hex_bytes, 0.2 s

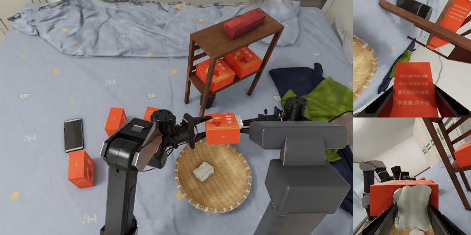R 232 658 381, -99 14 4, 11 52 85, 42. L 124 668 391, 91 13 40, -11 -85 52, 49. Camera 876, 2 85 53, 100 -2 0

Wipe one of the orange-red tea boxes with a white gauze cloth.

80C6F08027F27EA7FDFFF803807800800800800EF4
